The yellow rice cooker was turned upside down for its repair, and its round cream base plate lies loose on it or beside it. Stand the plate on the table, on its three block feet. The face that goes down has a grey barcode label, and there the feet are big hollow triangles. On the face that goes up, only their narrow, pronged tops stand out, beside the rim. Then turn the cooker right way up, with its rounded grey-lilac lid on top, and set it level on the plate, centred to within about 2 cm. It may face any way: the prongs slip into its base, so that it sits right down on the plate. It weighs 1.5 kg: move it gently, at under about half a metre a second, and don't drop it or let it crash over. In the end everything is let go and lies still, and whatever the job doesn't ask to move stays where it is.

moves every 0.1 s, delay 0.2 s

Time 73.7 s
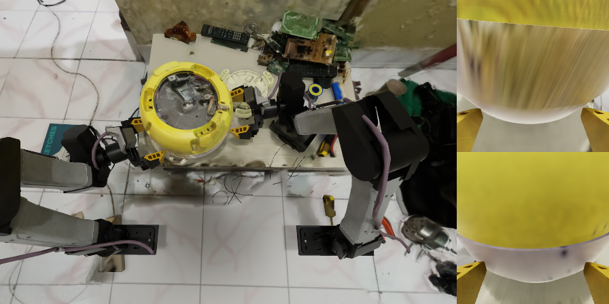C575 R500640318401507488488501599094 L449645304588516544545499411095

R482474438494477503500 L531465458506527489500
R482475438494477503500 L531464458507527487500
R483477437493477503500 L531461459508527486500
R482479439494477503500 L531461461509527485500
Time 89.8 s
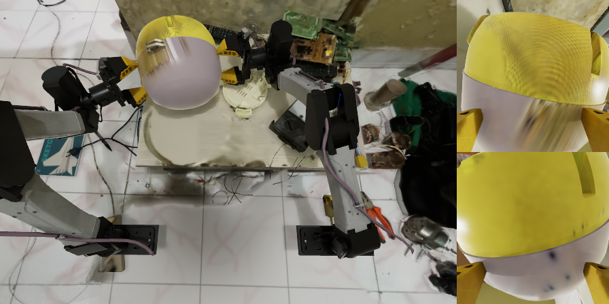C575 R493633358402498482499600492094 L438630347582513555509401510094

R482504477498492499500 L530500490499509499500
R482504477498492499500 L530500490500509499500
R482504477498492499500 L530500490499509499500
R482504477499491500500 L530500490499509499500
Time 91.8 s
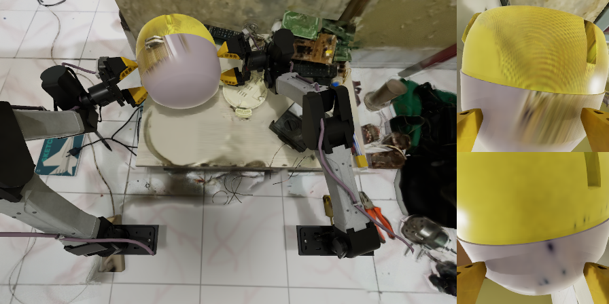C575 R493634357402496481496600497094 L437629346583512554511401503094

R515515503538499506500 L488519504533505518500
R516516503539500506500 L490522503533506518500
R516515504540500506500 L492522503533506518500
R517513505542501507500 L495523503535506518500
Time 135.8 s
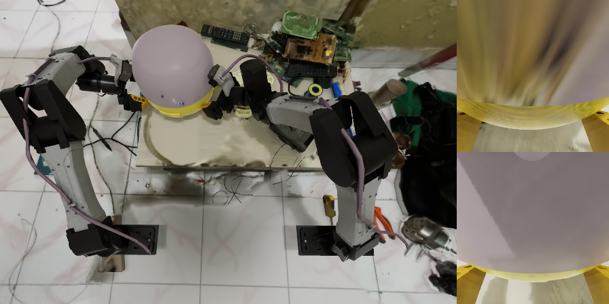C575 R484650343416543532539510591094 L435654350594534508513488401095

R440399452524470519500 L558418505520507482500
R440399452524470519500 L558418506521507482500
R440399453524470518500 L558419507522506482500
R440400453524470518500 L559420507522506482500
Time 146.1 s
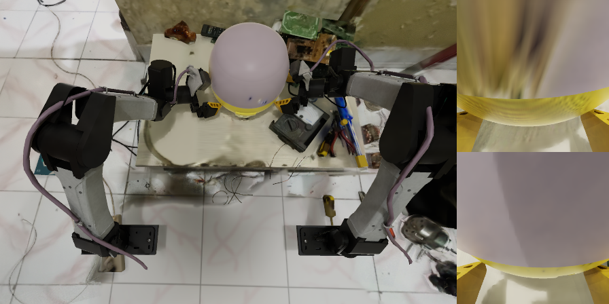C575 R542650344412542520525506597094 L491656345590533527529499404094

R527472498508499502500 L468458496507501497500
R523468498509498503500 L471452498509501497500
R519464500510498503500 L475454497508502497500
R514465502511498503500 L481463496507503497500
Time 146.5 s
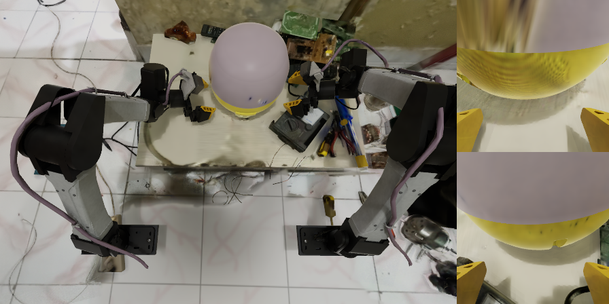C575 R550649342412544519526510596094 L484653343590535527529497404094

R510468502511499503500 L484469496507502497500
R507471502510499503500 L487475497506502498500
R505472501509499503500 L489477498505501498500
R504473502509499503500 L490477499506501498500
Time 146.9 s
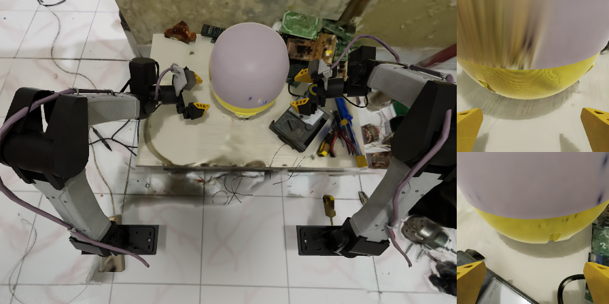C575 R553646342412543519525508597094 L482649342590534526528498404094

R504473502508500503500 L490476500506501497500
R504473502508500503500 L490476500506501497500
R504473502507500504500 L490476500506501497500
R503477501506500503500 L492479501506501498500
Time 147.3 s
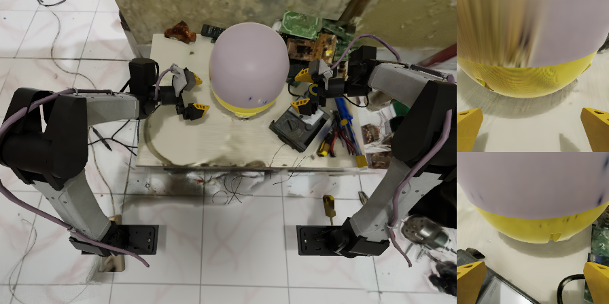C575 R553645342412543519524507597094 L481648342591534526528498404094

R502486501504500502500 L496488500504501499500
R500495500 L499497499
L500502499
hold
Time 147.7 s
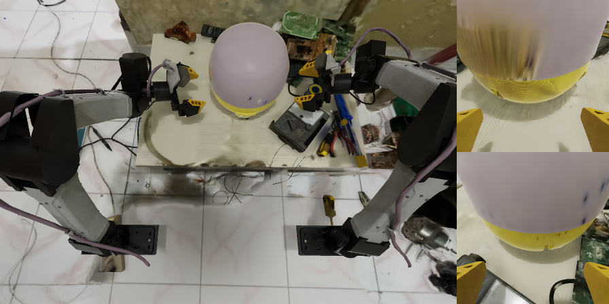C575 R554639343411540522524502597094 L479642342591530527527503404094

R500502499
R500502499
R500502499
R500502499
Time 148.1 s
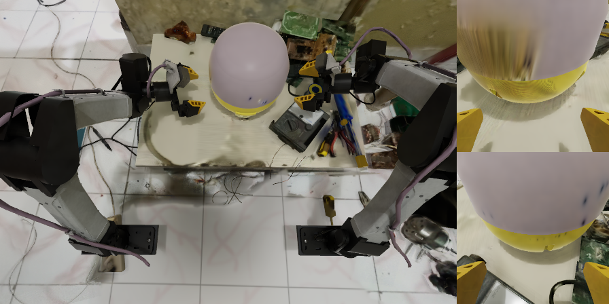C575 R554639343411539522524502597094 L479643342592530526527503404094

R500502499
R500502499
R500502499
R500502499
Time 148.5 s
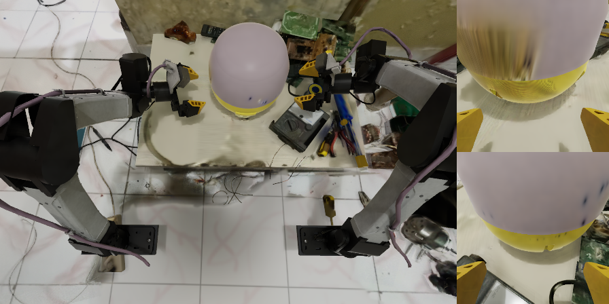C575 R554639343411539522524502597094 L479643342592530526527503404094

R500502499
R500502499
R500502499
R500502499
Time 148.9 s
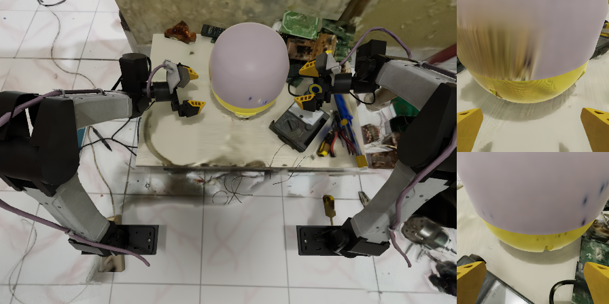C575 R554639343411539522524502597094 L479643342592530526527503404094

R500502499
R500502499
done
